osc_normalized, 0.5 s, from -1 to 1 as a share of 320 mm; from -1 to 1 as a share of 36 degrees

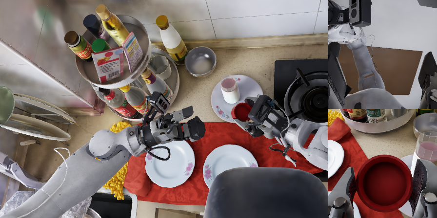R 436 67 188, 43 88 -21, 89 -46 -8, 60. L 366 163 334, 33 -94 8, 17 15 97, 76. Camera 117 -10 1131, 31 30 -90, 10 -96 -28

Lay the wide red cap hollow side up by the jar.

[0.097, -0.033, -0.154, -0.384, 0.153, -0.020, 0.68, 0.000, 0.000, 0.000, 0.000, 0.000, 0.000, -0.25]
